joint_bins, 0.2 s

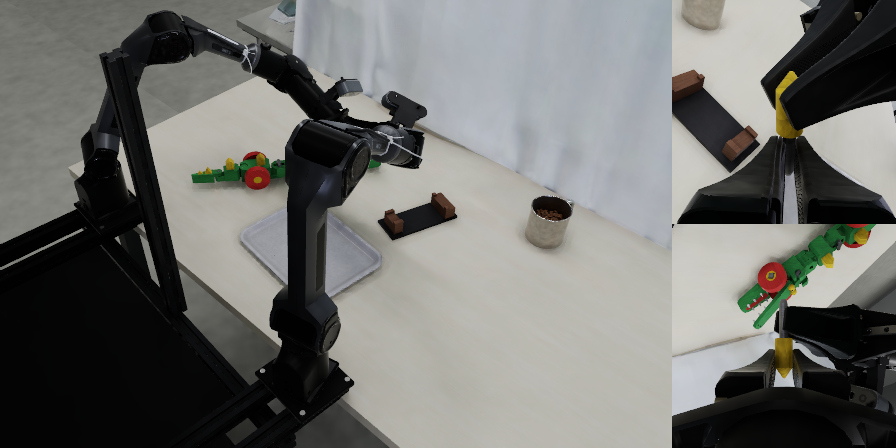R joints -4 96 -57 81 38 -70, 387 -81 201, 45 72 -53, -51 69 51, 15. L joints -24 121 -82 -80 56 86, 370 -59 171, 2 -90 -44, -86 -24 45, 7. Camera -424 -796 967, 52 52 -68, 71 -70 0

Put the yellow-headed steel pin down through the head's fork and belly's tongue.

128 128 128 128 128 128 0 129 127 129 127 128 129 92
